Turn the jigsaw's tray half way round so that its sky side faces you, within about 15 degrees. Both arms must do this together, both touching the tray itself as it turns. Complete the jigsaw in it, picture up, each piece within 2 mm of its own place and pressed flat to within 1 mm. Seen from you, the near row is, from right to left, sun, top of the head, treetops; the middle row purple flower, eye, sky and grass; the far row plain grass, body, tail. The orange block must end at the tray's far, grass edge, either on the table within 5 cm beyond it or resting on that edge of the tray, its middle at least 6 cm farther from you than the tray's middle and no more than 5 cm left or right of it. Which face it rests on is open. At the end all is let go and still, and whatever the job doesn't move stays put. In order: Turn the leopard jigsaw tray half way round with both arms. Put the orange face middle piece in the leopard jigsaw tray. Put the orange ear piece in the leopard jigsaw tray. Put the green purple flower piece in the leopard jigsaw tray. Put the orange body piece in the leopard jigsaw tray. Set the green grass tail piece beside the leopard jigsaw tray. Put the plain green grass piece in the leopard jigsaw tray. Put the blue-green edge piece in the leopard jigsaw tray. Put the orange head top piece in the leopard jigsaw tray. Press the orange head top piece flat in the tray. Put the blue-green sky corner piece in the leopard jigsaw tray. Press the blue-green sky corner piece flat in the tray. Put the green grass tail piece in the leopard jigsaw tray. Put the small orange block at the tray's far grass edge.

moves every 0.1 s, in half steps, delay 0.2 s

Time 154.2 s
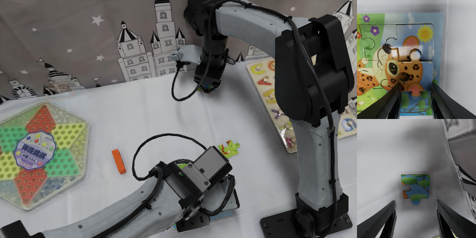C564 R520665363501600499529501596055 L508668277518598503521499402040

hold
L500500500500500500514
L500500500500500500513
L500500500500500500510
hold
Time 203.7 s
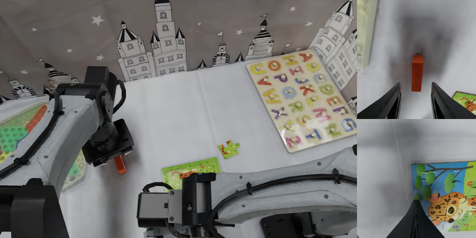C564 R508666270501600500481500598000 L461659306500600498590501544041

R498506500
R498504502
R500504500
hold
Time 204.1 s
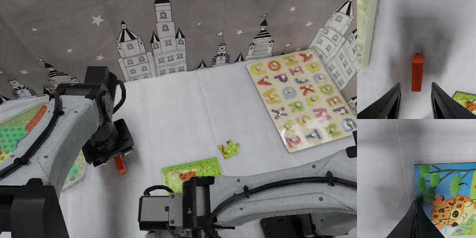C564 R508668269501600500480500598000 L461659306500600498590501544041

hold
hold
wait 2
R500502500
R500504500
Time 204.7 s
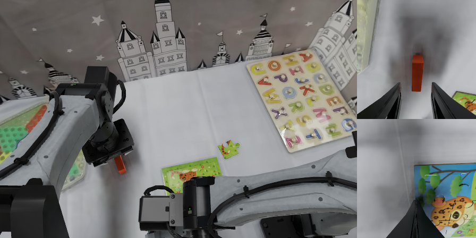C564 R508669269501600500480500598000 L461659306500600498590501544041

hold
hold
hold
hold
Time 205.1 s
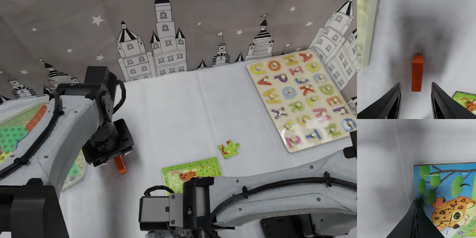C564 R508669269501600500481500598000 L461659306500600498590501544041

R500500500500500500514
R500500500500500500507
hold
hold
hold
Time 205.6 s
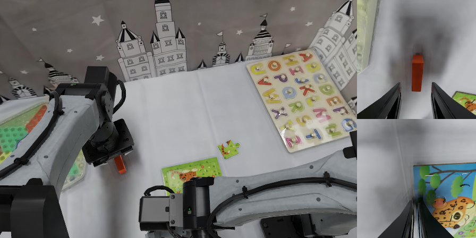C564 R508669269501600500481500598007 L461659306500600498590501544041

hold
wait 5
R500498500500500500495
R500500500500500500495
hold
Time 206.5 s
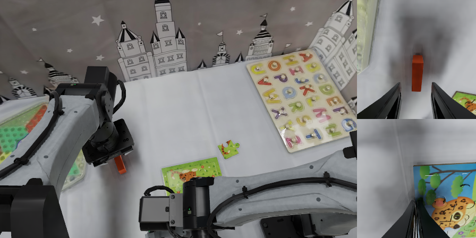C564 R508669269501600500481500598005 L461659306500600498590501544041

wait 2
R500498500500500500514
R500500500500500500508
R500500500500500500505
hold
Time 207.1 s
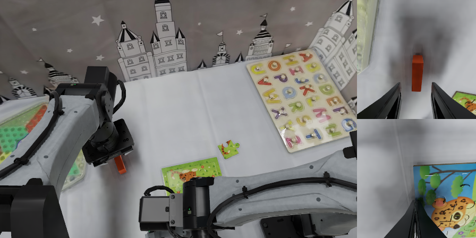C564 R508669269501600500481500598006 L461659306500600498590501544041

hold
hold
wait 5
R500500500500500500494
R500500500500500500494
